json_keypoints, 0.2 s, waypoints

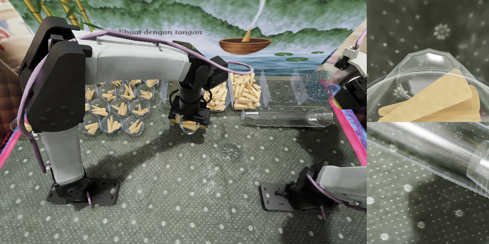R 211 -395 193, 23 11 -97, 44 -90 0, 19. L 214 2 68, 0 0 -100, -22 -98 0, 68. Camera -81 4 552, 52 3 -85, 3 -100 -2
{"right": {"points": [183.0, -408.3, 308.7, 202.0, -377.5, 192.6, 219.1, -412.5, 192.6]}, "left": {"points": [214.2, 1.8, 187.6, 204.1, -41.2, 67.6, 223.5, 45.0, 67.7]}}

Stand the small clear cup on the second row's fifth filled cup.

{"right": {"points": [183.0, -408.3, 308.5, 201.7, -377.1, 192.5, 219.2, -412.8, 192.5]}, "left": {"points": [213.0, 4.0, 223.4, 203.5, -38.6, 103.6, 222.5, 45.8, 103.3]}}
